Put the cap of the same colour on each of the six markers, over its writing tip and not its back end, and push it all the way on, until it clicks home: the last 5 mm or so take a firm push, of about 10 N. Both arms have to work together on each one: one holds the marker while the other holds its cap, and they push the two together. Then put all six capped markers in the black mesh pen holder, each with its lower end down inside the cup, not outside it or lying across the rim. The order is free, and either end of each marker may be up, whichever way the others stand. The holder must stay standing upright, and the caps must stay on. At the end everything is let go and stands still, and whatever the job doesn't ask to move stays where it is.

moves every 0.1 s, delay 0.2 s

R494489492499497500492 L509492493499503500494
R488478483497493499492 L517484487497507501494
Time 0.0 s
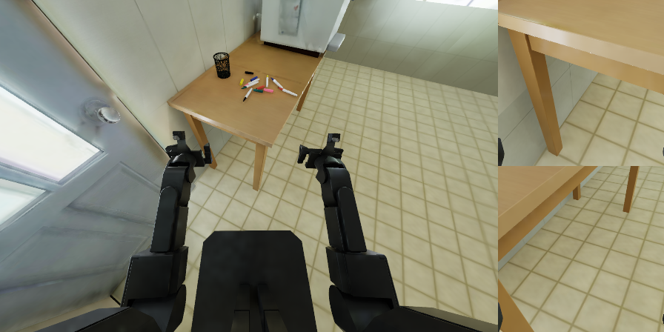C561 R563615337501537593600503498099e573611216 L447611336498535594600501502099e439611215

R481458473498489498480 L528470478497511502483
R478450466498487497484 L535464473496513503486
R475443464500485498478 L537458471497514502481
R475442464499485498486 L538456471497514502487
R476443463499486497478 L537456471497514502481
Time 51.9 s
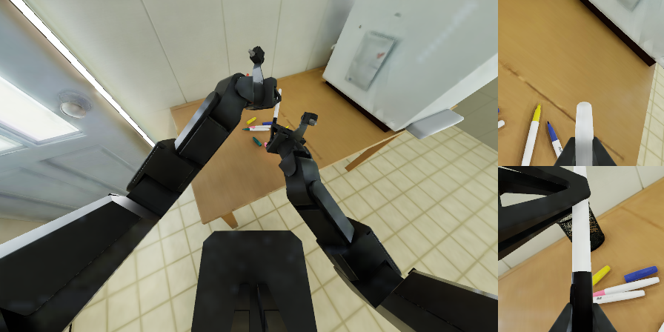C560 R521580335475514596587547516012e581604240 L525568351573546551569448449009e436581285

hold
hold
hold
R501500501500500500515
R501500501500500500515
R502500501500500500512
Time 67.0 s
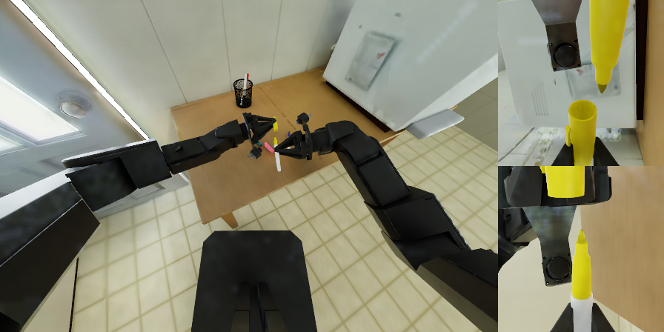C560 R522587314407536499536593511010e609587252 L524581340595486529511599512011e416564289

R502496505 L496496503
R503501502 L497496503
R502501501 L499497502
L500497501
L500498501
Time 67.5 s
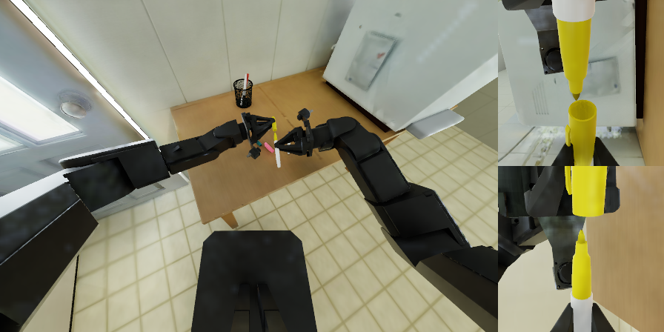C560 R522585316406535500535593513010e609587253 L523581340595486529511599513011e415564289

L499498501
L499498501
L499498501
L500498501
hold
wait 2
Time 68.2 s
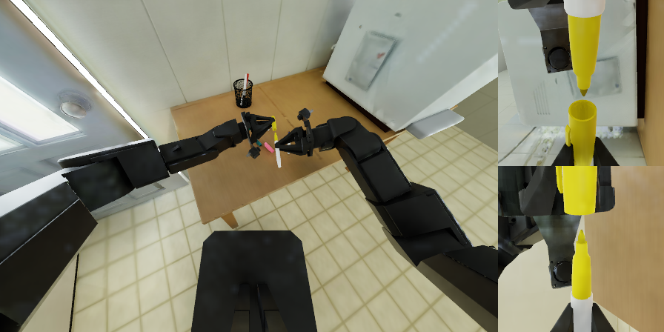C560 R522585316406535500535593513010e610586254 L523581340595486529511599513011e415564289

hold
R500499501 L501501500
R499499503 L501501500
R498499505
R498499506
R497499506
R497499506
R496499506e500496508
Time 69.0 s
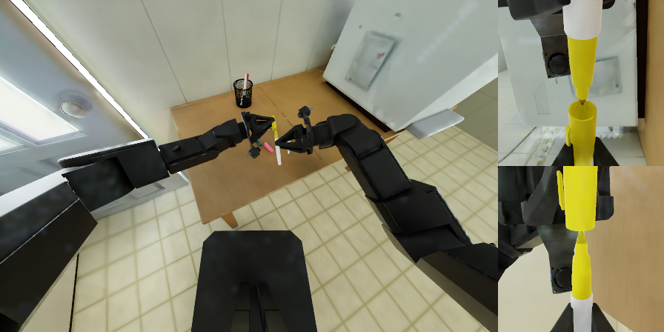C560 R522584319407536501536592513010e610585256 L523581340595486529511599513011e415564289

R496499507e500496509
R499500507
R503501508
R502501505
R501500503
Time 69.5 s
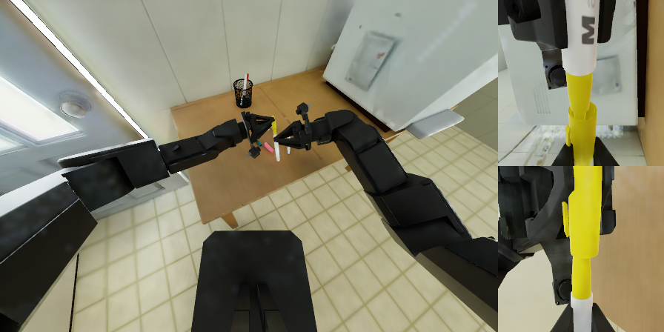C560 R521584321406535499535593513010e610584259 L523581340595486529511599513011e415564289

hold
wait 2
R500500504 L501501497
R500499507 L501501494
R499499507 L501501493
R499499507 L500502491
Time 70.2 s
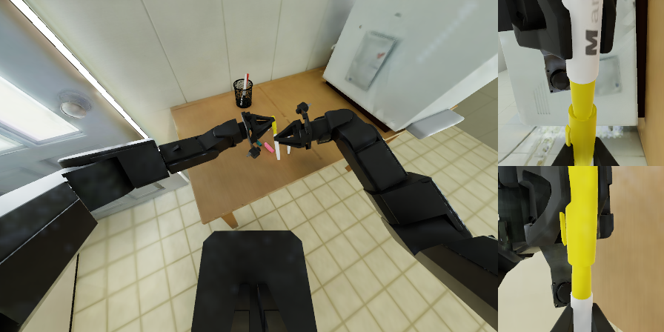C560 R522583323407536500535593514010e609584260 L523581340595486529510599514011e415564289

R498501507 L499503490
R498501506 L499501490
R498501506e502495506 L499503488
R499501508e503494508 L501503485
R501501509 L503504483499503499490
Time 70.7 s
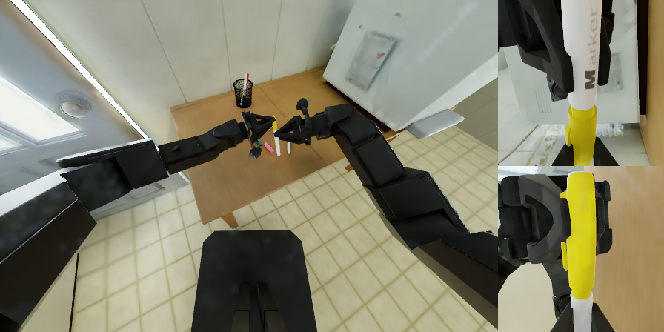C560 R521582325406534499534593514010e609583262 L522580340594486531509598515011e415563289

R503501510 L506504479498504499490
R503501512 L506505477498504499490
R503501513 L507504475498504498490
R502501514500503500491 L507505475498504498490
R503500516500504500491 L507506472498505499490
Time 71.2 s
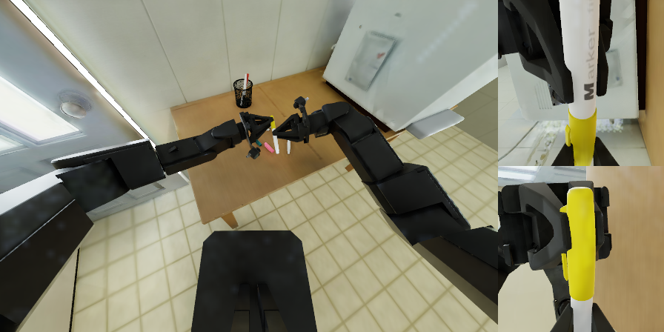C560 R520582326406535497534593515010e609581265 L521580340593487533509598515011e413563288

R504500517500504499491 L509505470498505498490
R505499520500505499491e502492509 L510505467498506498490
R507498523500505500491e502491510 L511507465498507498490
R500500500500500500491 L500500500500500500490
R500500500500500500491 L500500500500500500490
